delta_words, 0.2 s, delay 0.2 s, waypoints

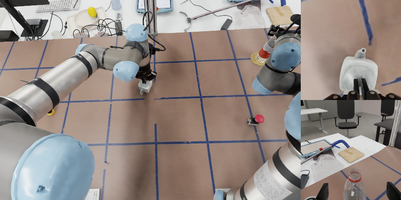R 567 549 561, 54 37 76, 82 1 -58, 87. L -69 718 434, 0 100 0, 96 0 -28, 8. Camera 810, -5 91 41, 100 5 0

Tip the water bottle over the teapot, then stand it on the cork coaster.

R right 0 tipnear 1 open 1 L down 4 tipaway 0 close 8
